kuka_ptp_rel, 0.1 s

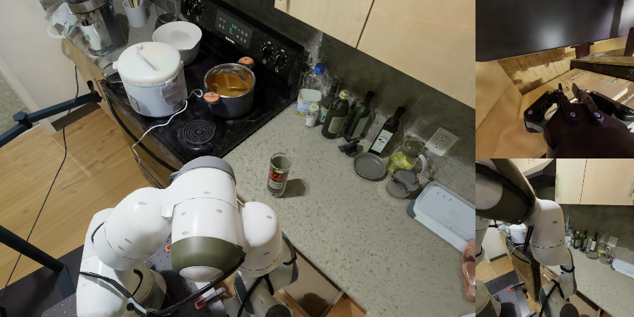R joints -27 33 -8 -144 61 156 -84, 281 -192 384, 3 34 -94, 21 92 34, 32. Camera 131 -335 1528, 32 48 -82, 83 -56 0

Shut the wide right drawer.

PTP_REL {A1 0.44, A2 0.46, A3 0.15, A4 0.71, A5 -0.16, A6 -0.14, A7 0.89}
GRIP(29.6)
